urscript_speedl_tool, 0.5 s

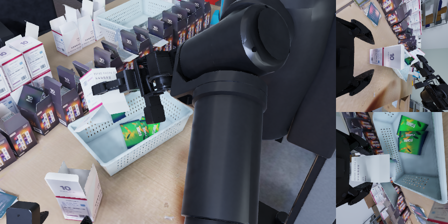R -193 589 754, -69 60 41, -69 -37 -62, 85. L -240 682 402, 11 47 87, 99 0 -12, 92. Camera 770, 0 67 75, 100 0 0

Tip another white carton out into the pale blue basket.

speedl(in_tool([-0.045, 0.024, -0.039, -0.01, -0.22, -0.10]), a=5) # right
rq_move(35) # right
speedl(in_tool([0.000, 0.000, 0.000, 0.00, 0.00, 0.00]), a=5) # left
rq_move(0) # left
